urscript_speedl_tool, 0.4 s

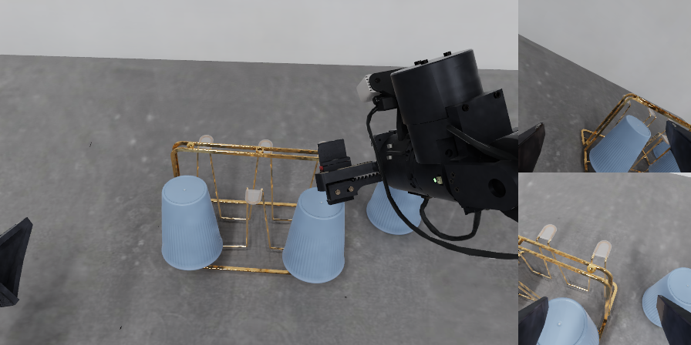R 119 391 395, -24 65 72, 95 1 30, 78. L -255 392 283, 33 9 94, 79 -57 -23, 88. Camera 604, 0 72 69, 100 0 0

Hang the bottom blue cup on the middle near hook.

speedl(in_tool([-0.028, 0.136, 0.040, 0.03, 0.01, -0.04]), a=5) # right
rq_move(25) # right
speedl(in_tool([0.000, 0.000, 0.000, 0.00, 0.00, 0.00]), a=5) # left
rq_move(0) # left
